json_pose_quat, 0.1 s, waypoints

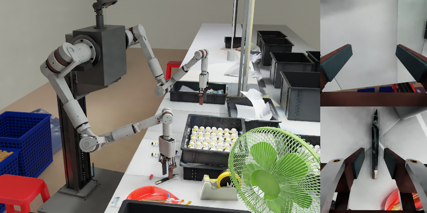R 465 -258 31, 1 1 -100, 85 -53 0, 36. L 474 403 175, 0 -1 -100, 0 -100 1, 78. Camera 941 -1679 923, -32 88 -34, 94 34 0
{"right": {"position": [0.465, -0.258, 0.031], "rotation": [0.003, -0.876, -0.483, -0.010], "gripper": 0.036}, "left": {"position": [0.474, 0.403, 0.175], "rotation": [0.004, 1.000, -0.002, 0.000], "gripper": 0.078}}

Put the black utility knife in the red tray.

{"right": {"position": [0.464, -0.258, 0.023], "rotation": [0.002, -0.877, -0.481, 0.001]}, "left": {"position": [0.474, 0.400, 0.175], "rotation": [0.004, 1.000, -0.003, 0.001]}}
